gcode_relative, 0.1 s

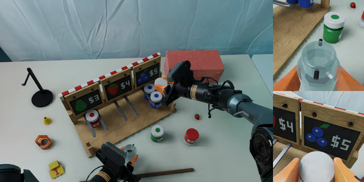R 433 -155 184, 61 66 -44, 74 -67 3, 45. L 228 -32 62, 70 -54 -47, -60 -80 1, 46. Camera -13 -46 746, 59 -3 -80, -5 -100 0

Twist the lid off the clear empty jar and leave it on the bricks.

T1 G91 G1 X11.3 Y-7.2 Z-1.3 A-0.1 B0.1 C-1.9 S0.0
T2 G91 G1 X3.4 Y-5.5 Z-4.4 A-0.2 B-0.1 C2.0 S0.3
